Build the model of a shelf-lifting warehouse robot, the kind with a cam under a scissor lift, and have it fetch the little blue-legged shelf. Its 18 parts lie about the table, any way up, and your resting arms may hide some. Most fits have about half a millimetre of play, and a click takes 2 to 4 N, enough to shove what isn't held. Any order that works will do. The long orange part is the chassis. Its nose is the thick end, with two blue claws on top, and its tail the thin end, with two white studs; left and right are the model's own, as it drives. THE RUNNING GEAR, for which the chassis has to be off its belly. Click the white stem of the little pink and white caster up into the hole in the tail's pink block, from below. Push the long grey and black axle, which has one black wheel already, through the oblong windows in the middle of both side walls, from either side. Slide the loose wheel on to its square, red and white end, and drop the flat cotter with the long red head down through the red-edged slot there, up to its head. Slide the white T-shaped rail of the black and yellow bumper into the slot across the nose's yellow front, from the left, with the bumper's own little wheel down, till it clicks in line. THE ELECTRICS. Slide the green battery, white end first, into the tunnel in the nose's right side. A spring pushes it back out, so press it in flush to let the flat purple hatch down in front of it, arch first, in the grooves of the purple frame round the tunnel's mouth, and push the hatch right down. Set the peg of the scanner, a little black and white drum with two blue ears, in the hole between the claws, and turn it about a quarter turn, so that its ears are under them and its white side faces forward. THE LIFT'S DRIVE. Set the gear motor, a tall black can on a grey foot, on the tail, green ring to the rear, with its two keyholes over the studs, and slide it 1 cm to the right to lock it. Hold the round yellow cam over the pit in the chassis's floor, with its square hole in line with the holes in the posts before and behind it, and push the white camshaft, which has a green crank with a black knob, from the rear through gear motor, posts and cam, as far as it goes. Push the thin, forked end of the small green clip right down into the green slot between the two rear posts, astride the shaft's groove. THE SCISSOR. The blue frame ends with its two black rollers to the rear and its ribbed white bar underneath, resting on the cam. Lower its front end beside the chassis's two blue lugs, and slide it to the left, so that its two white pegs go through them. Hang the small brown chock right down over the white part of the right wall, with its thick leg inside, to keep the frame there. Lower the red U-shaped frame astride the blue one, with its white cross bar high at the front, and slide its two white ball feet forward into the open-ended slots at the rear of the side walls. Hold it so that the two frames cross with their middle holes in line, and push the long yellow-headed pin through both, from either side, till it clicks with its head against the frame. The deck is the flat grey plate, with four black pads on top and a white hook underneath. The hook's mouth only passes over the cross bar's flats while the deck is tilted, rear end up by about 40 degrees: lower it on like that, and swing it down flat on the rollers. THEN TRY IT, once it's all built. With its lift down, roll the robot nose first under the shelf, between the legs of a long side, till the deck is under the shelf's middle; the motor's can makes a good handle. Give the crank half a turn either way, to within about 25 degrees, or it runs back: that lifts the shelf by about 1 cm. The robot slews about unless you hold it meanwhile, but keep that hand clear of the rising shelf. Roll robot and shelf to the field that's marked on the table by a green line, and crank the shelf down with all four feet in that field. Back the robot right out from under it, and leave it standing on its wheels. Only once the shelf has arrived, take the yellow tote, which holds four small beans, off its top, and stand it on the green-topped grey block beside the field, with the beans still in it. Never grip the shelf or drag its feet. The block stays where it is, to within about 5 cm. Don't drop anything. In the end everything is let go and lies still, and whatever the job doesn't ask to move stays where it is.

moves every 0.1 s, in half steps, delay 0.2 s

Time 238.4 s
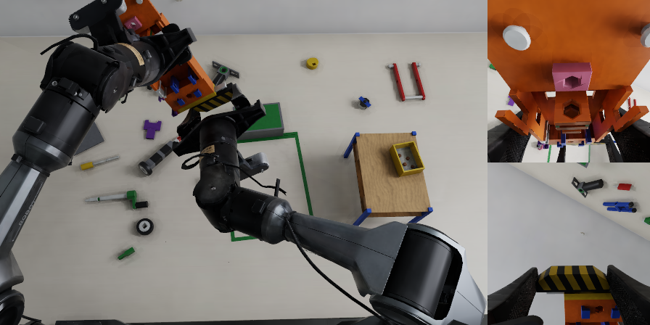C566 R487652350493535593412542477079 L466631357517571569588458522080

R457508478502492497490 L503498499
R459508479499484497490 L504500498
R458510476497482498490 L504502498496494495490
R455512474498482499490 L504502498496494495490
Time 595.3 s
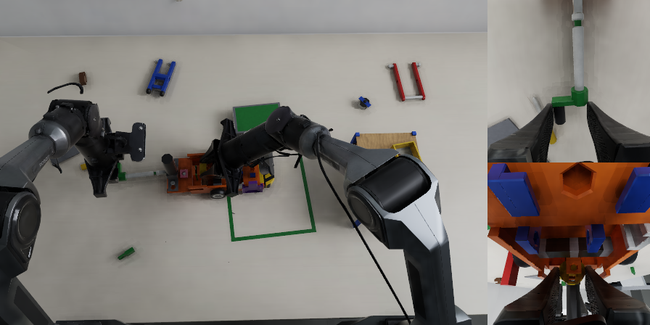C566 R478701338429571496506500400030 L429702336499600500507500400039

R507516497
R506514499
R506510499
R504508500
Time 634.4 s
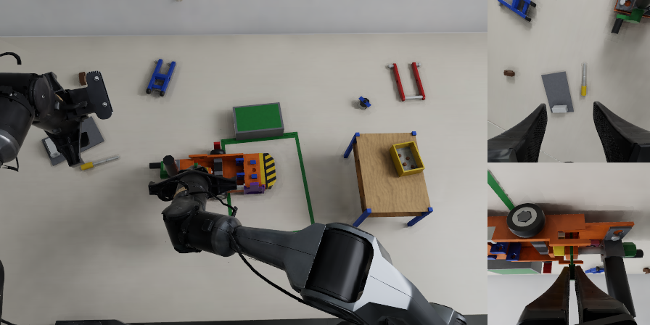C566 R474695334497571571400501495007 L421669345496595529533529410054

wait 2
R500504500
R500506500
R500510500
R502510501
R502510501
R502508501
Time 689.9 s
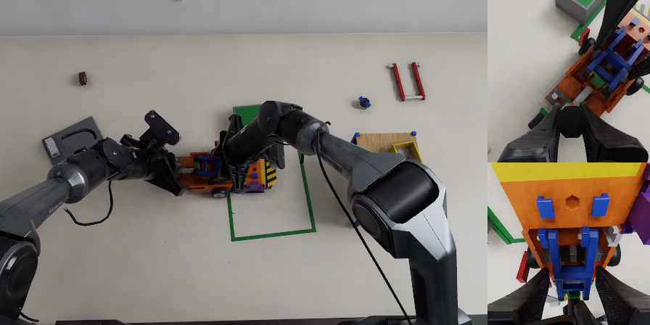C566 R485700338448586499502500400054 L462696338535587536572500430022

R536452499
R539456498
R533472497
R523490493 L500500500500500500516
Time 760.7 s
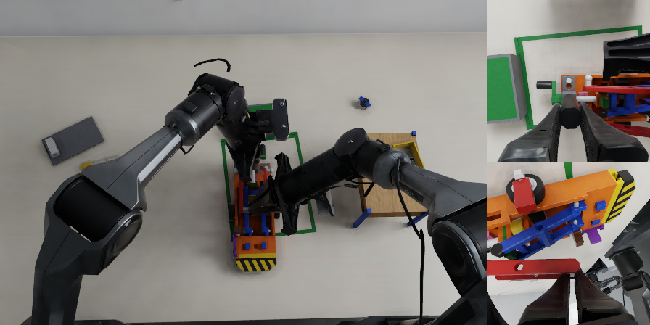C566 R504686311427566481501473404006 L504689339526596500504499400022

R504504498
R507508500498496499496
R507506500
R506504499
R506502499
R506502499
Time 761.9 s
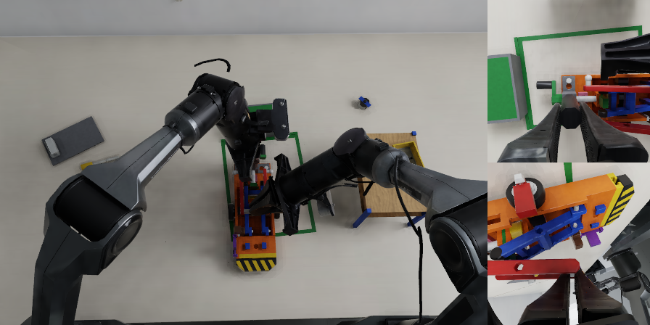C566 R504687310428566479503473404006 L504689339526596500504499400022

R502500501
R502502501499502502496
hold
R503502499500504500496
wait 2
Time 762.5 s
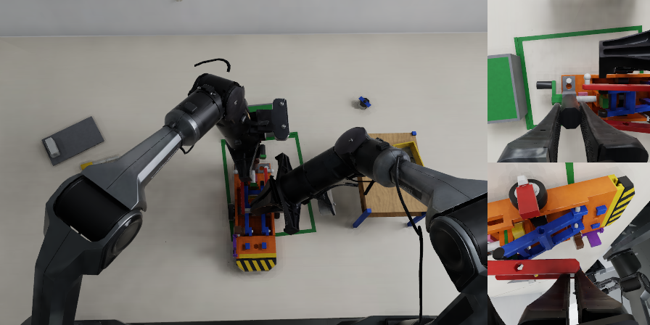C566 R504687311428566479503473404006 L504689339526596500504499400022

hold
hold
hold
hold
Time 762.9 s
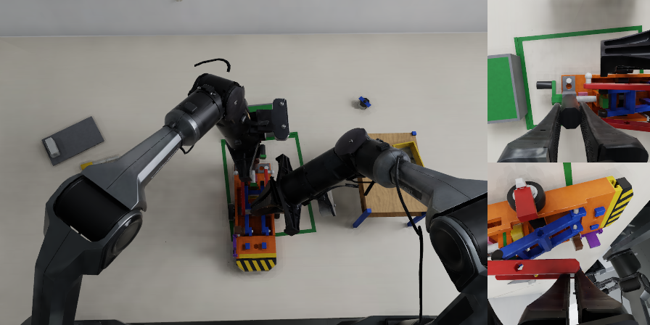C566 R505688310428566479502472404006 L504689339526596500504499400022

hold
hold
hold
hold
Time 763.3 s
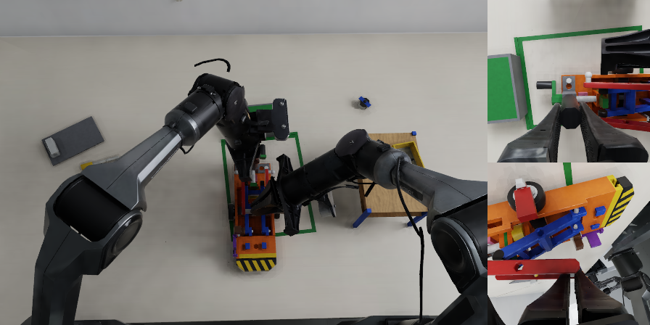C566 R505688311428566481501473404006 L504689339526596500504499400022

R497500501
hold
R497502501
R497502501
R497504501
R497506501
R497508501
R498510499
R498510499
R499510497
R499508497
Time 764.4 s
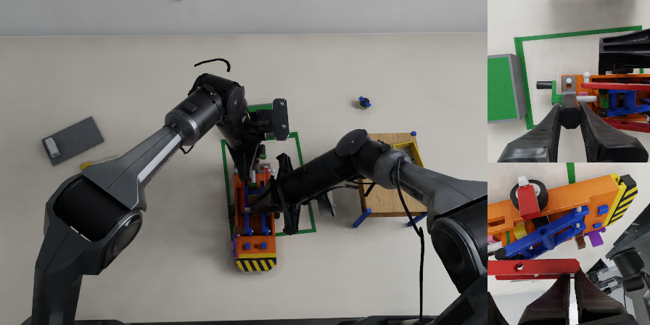C566 R504688311427566482500474404006 L504689339526596500504499400022

R499508497
R499508497
R499506497
R499504497
hold
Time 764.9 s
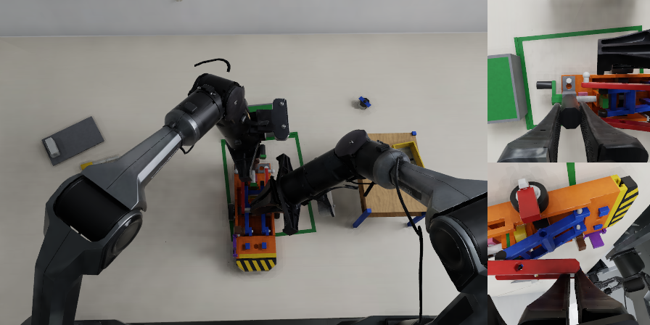C566 R504688311427566481500473404006 L504689339526596500504499400022

hold
R501504498
R500504500
R499506497
R499508497
R498508499501500498496
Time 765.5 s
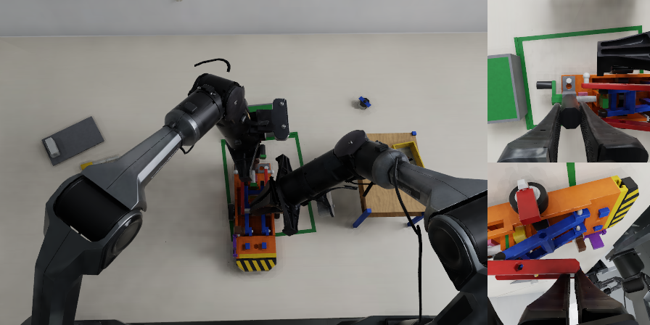C566 R504689311428566481501473404006 L504689339526596500504499400022

R499506502
hold
hold
hold
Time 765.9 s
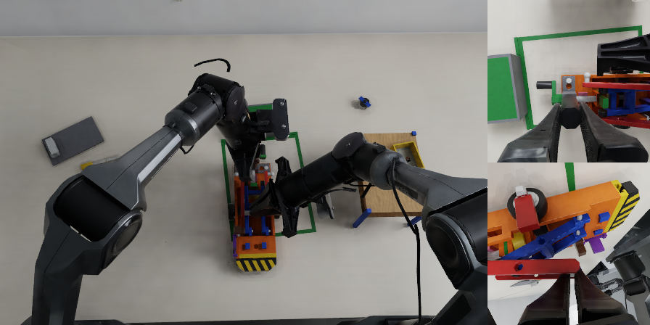C566 R504690310428567481500473404006 L504689339526596500504499400022

hold
R499504502
R499510502
R500514500
R500516500
R500512500
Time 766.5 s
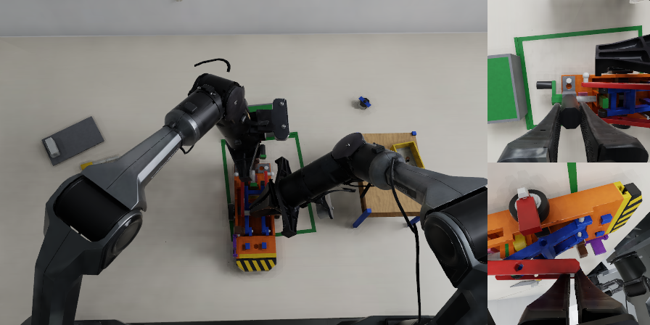C566 R504691311428567481500473404006 L504689339526596500504499400022

R499512502
R500514500502498501496
R498510499
R500508500
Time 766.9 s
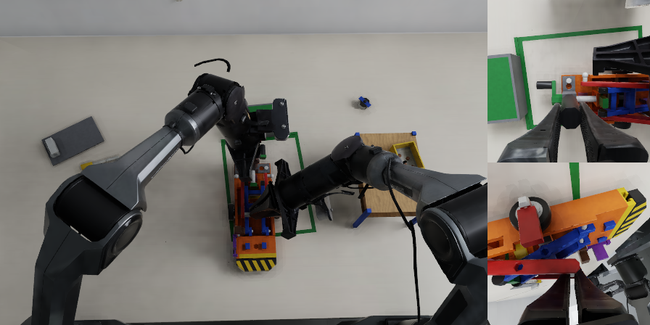C566 R504694311428567481501473404006 L504689339526596500504499400022

R500508500
R500506500
hold
hold
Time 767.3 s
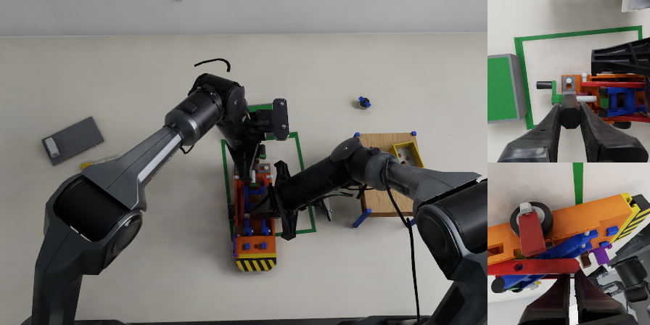C566 R504695310428567481501474404006 L504689339526596500504499400022

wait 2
R500500500
R499502497499500502496
R500502493
R501502491
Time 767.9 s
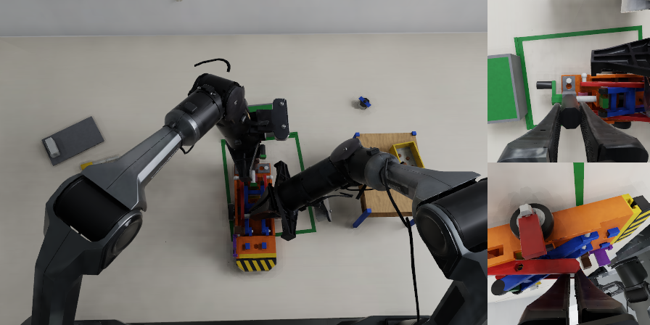C566 R504696310428567481501474404006 L504689339526596500504499400022

R502500489
R500498488
R499496490
R498496487
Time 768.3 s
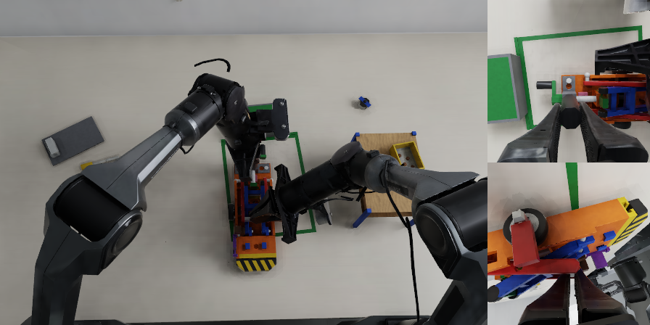C566 R504697309428566480501473404006 L504689339526596500504499400022

R500496486
R500494481
R499494478
R500496477
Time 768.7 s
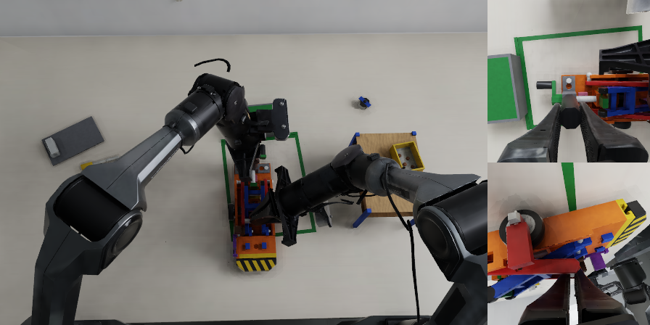C566 R504697308428567481501474403006 L504689339526596500504499400022

R499496483
R499498490
R499498494
R500498496
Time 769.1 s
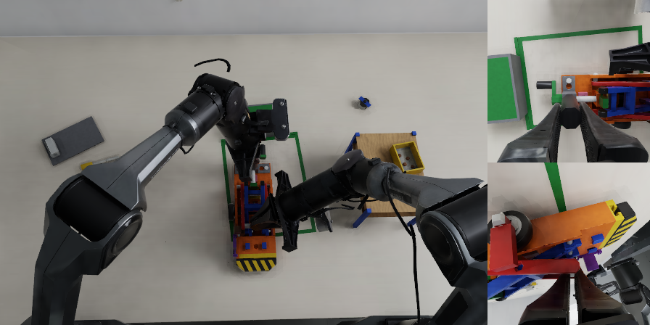C566 R504696306428566481502474403006 L504689339526596500504499400022

R500498496
R500498496
R500498496
hold
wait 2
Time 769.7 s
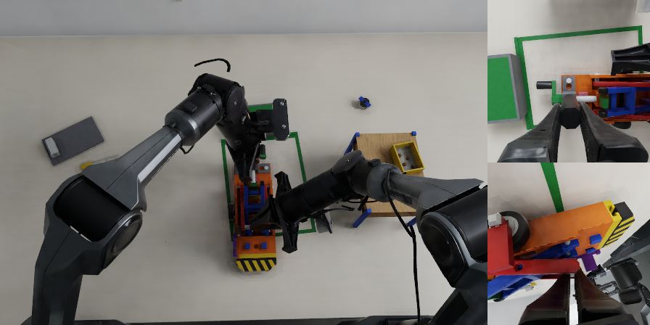C566 R504696305428566480502474404006 L504689339526596500504499400022

hold
hold
R500498500
hold
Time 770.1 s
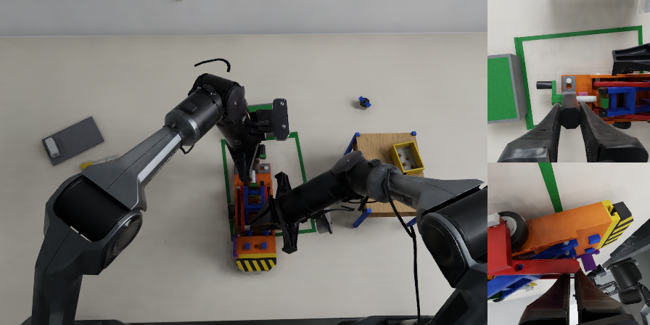C566 R504696305428566480502473404006 L504689339526596500504499400022

hold
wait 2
L500500500500500500516
L500500500500500500516
L498494499500500500513
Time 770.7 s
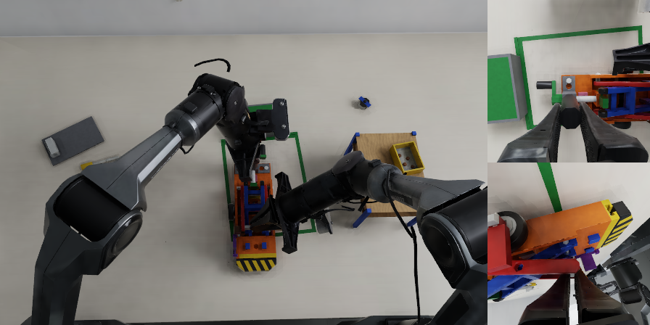C566 R504696305428566481501473404006 L504689339526596500504499400023

L497488501
L491464499
L485442498
L487444502
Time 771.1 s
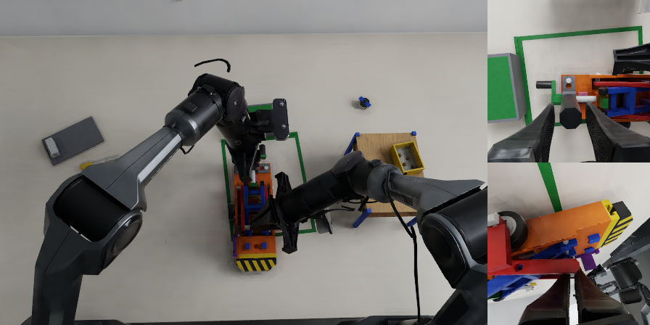C566 R504696305428566481501473404006 L504689339526596500505499400036

L490454505
L493470507
L494478506
L494480506
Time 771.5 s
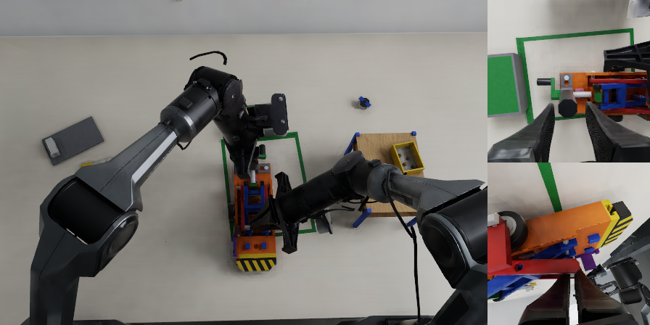C566 R504696305428566481501473404006 L503684338526596499504498400036

L494480506
L494482506
L495488504
L498494503
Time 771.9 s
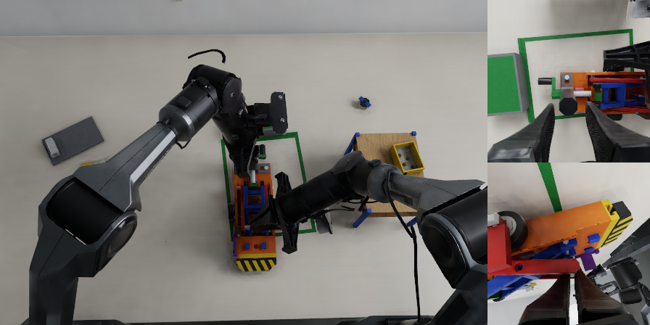C566 R504696305428566481501473404006 L503683339527596499505498400036

hold
hold
hold
hold
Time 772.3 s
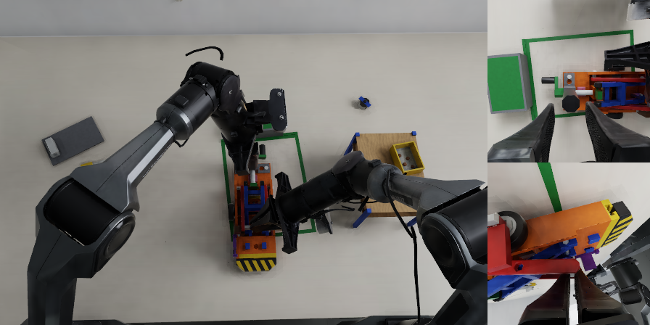C566 R504696305428566481501473404006 L503681339527596501505499400036

L493494496498496499500
L485488493498492499500
L473494502494480499500
L463504510489470498500
L456514518488460497500
L453516518485454498500
L455516519484452495500
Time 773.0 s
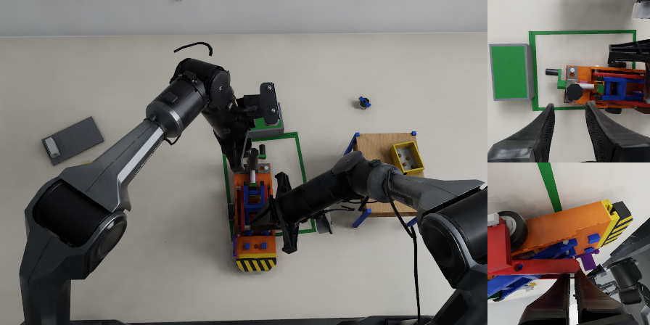C566 R504696305428566481501473404006 L498680341527596501514498401036

L459514521485450493500
L460514520484450492500
L461514521486450492500
L461514521486450492500
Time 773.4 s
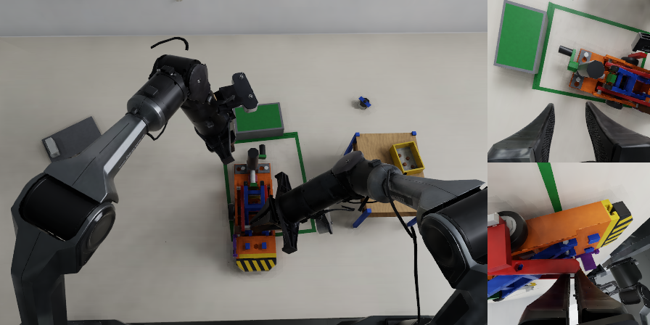C566 R504696305428566480502473404006 L489682344526596500538489408036

L460514520486450492500
L460514520486450492500
L460514520486450492500
L459514517486452492500
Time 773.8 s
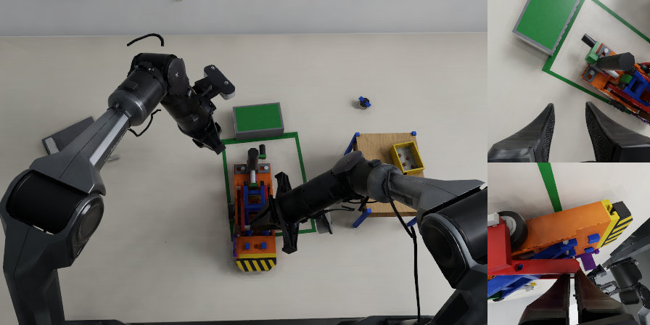C566 R504696305428566480502473404006 L481684347528596499560482422036

L459514517486452492500
L458514514486450492500
L458514514486450492500
L458514514486450492500
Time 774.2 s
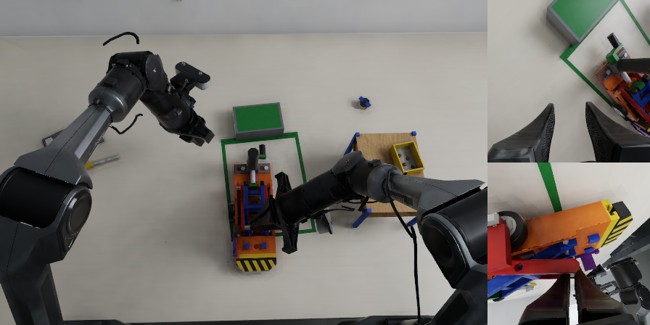C566 R504696305428566480502473404006 L473686349530595499577475441036

L459514512486450492500
L459514512485450493500
L459514510485450493500
L459514510486450492500
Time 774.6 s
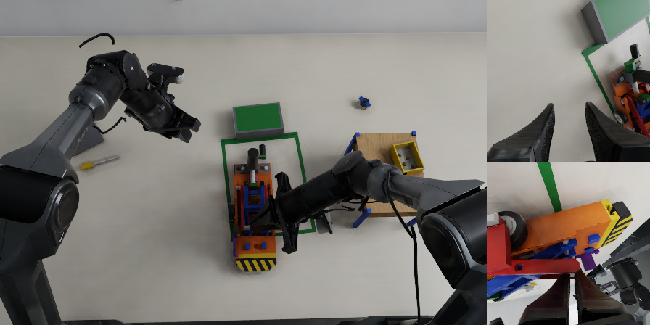C566 R504696305428566480502473404006 L465688350532595499589470465036

L458516507486450492500
L458514507486450492500
L460512508486450492500
L458512507486450492500
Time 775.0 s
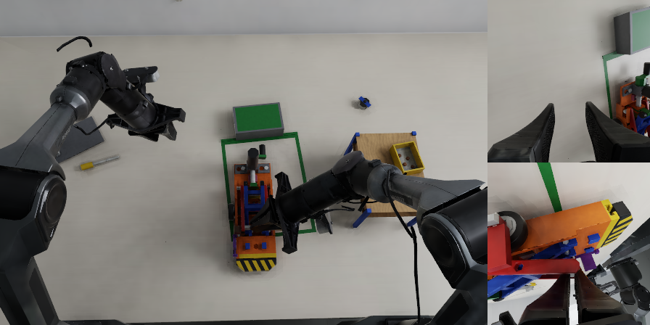C566 R504696305428566480502473404006 L457690351534594500594466492036

L458514507486450492500
L457514504486450492500
L460514504486450492500
L460514501486450492500
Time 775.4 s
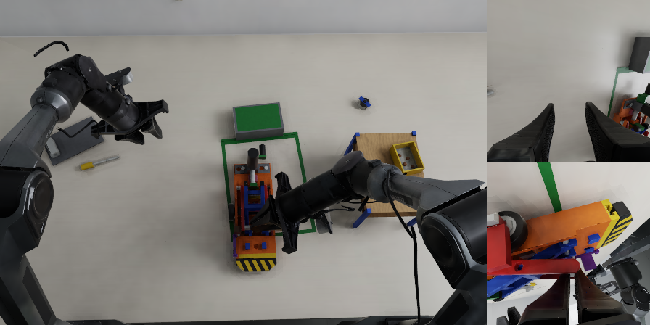C566 R504696305428566480502473404006 L449691352536593501591464519036

L460514501486450492500
L460514501486450492500
L460514501486450492500
L461512499486450492500
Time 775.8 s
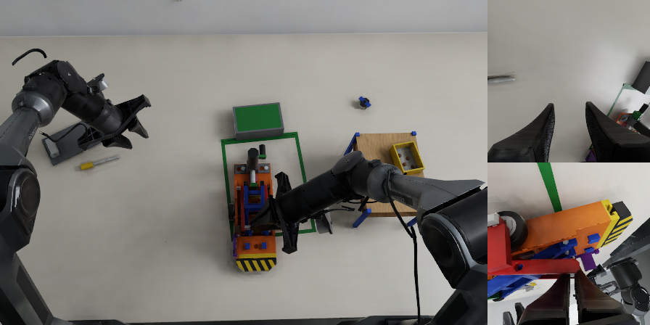C566 R504696305428566480502473404006 L442693351539592503582464544036

L459512498486450492500
L460514496486452492500
L460514496485452491500
L461514495485450491500
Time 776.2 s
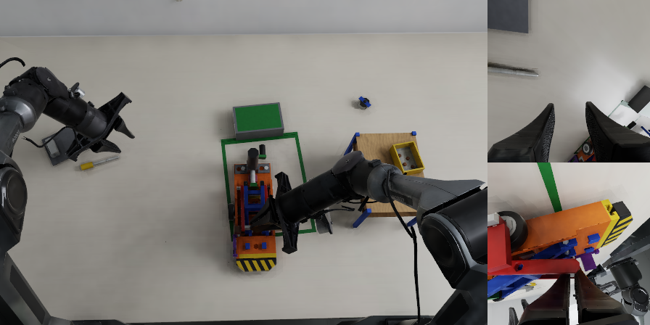C566 R504696305428566480502473404006 L434695350540591505567467566036

L461514495485450491500
L462516493485450491500
L462514493485450491500
L463514491485450491500
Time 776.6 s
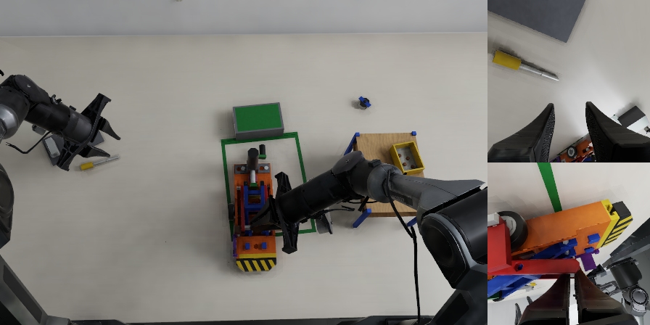C566 R504696305428566480502473404006 L427696349542590507547471583036

L463514491485450491500
L464514490485450491500
L464514490485450491500
L464514490485450491500
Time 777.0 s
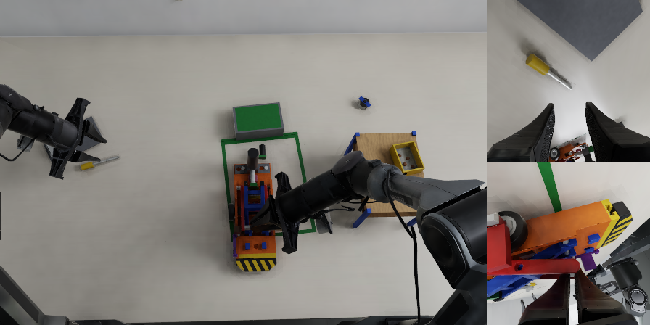C566 R504696305428566480502473404006 L421698347544589510523478595036

L463514487485452491500
L466514486485452491500
L470512488487456490500
L478510494491464492500
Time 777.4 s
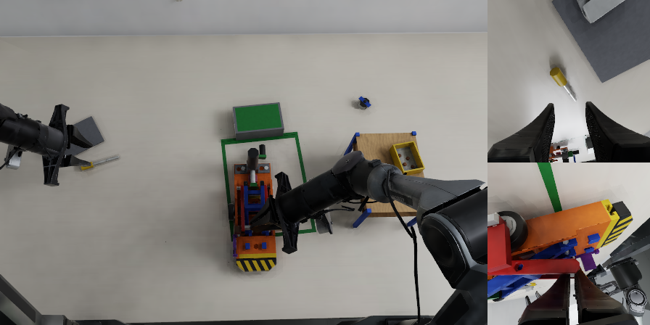C566 R504696305428566480502473404006 L414700344545589513498487599036

L483508494493470493500
L485508493493474493500
L487508494491474495500
L490508496493478496500
